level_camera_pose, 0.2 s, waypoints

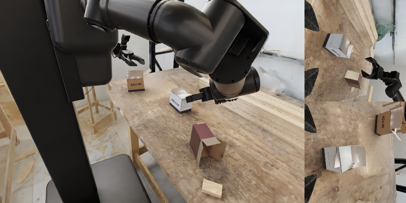R 207 426 739, -25 62 75, 95 -1 33, 77. L -74 379 1094, 71 29 -65, -64 -12 -76, 69. Camera 576, 0 51 86, 100 0 0
R552606435475562575595499533077 L482595523571529435436488424069

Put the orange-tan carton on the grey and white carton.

R556592438465559572587491549065 L466598525581530449455476414090
